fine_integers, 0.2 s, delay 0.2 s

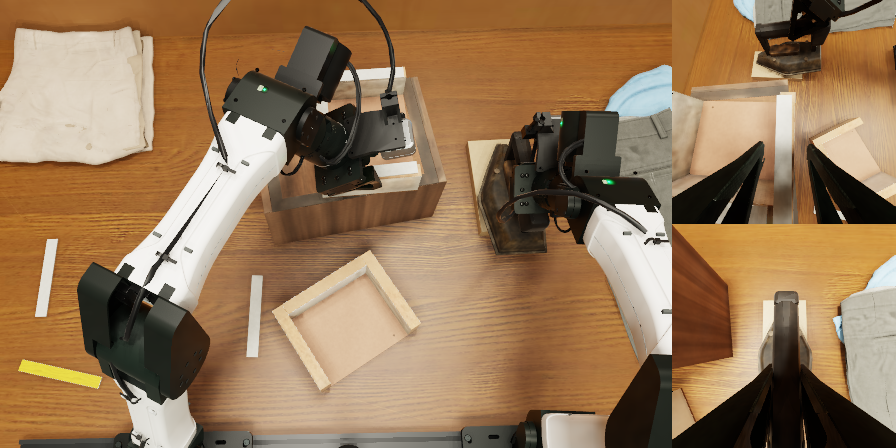R 373 -265 136, 50 1 -87, 2 -100 0, 26. L 363 -26 215, 7 -57 -82, -100 -7 -3, 46. Camera 27 23 907, 35 0 -94, -2 -100 -1
37310,-26508,13615,-30285,-357,-8099,2636,36327,-2617,21460,19524,-18310,6453,4594

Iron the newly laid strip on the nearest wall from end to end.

39947,-22014,30622,-29318,-715,-11054,0,37185,-2258,25570,19581,-18273,6542,4598
